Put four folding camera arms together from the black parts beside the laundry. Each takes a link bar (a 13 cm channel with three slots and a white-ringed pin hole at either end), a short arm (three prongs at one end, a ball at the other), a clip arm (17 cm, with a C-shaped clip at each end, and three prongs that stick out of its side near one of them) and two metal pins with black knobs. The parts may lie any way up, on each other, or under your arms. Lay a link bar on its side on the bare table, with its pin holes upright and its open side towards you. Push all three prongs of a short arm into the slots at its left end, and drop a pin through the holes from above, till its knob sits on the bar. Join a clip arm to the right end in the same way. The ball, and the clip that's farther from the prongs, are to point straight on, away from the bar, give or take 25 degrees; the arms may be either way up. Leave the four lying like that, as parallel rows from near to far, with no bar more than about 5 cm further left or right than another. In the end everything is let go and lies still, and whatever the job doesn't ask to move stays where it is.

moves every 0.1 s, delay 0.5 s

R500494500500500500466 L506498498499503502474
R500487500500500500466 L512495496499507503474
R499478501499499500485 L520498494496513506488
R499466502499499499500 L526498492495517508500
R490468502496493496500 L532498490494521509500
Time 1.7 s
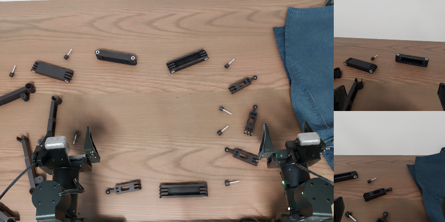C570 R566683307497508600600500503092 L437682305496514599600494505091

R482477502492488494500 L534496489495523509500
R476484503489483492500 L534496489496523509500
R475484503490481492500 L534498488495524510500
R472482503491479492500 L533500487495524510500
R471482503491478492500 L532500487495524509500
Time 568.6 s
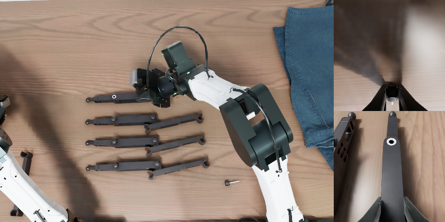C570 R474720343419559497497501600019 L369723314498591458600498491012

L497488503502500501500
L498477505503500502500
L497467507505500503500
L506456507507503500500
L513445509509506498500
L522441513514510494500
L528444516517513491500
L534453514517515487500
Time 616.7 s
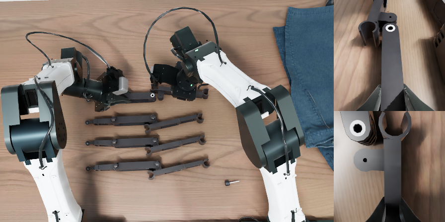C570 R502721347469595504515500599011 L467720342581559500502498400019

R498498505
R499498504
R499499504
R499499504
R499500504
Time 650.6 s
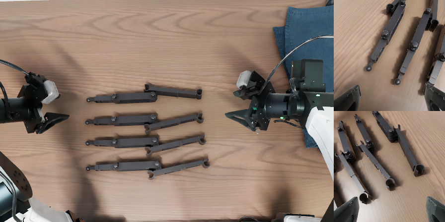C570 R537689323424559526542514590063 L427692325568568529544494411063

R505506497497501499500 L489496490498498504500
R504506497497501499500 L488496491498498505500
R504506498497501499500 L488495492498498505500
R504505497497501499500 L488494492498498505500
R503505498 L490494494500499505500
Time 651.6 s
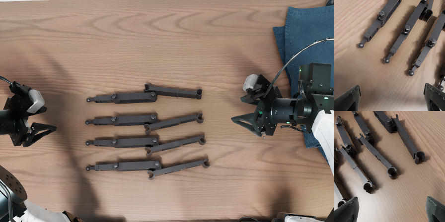C570 R541690320426562527546518587063 L419692317565571527552484416063

R501505500 L495496498501500504500
R501505500 L497498499
R501504500
R500504500
R500504500
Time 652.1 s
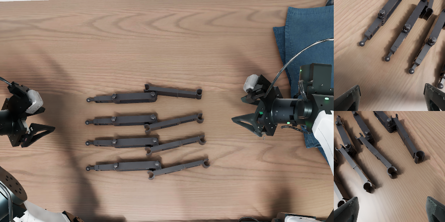C570 R541690319427563527547517587063 L418691316564572527553485416063

R500503500
hold
hold
hold
hold
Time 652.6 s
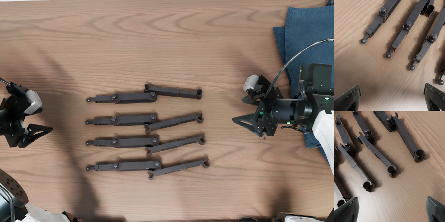C570 R542690319427563526547518587063 L417690316562573528553487416063

hold
hold
hold
hold
hold
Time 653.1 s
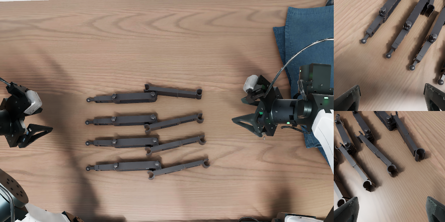C570 R542691319427563526547519586063 L417690316562573528553487416063

hold
hold
hold
hold
hold
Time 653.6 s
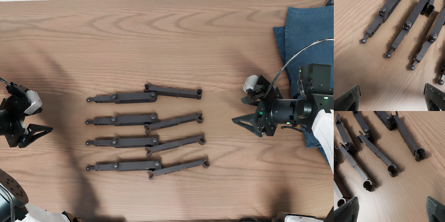C570 R542691319427563526547519586063 L417690316562573528553487416063

done
